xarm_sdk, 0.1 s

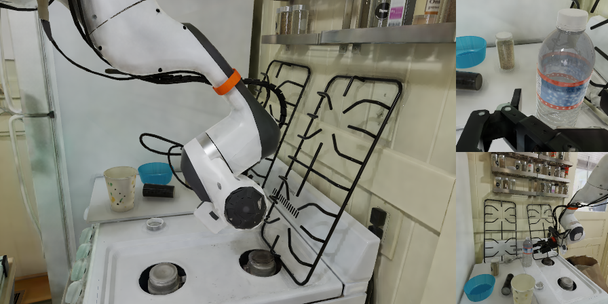R 606 127 119, 35 88 -31, 93 -37 0, 87. Camera 255 -537 460, 44 84 -32, 89 -45 5
arm.set_servo_cartesian([605.9, 126.6, 118.9, -180.0, -71.9, 68.1])
arm.set_gripper_position(848)

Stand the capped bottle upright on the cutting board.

arm.set_servo_cartesian([624.7, 160.0, 118.0, -180.2, -72.0, 66.9])
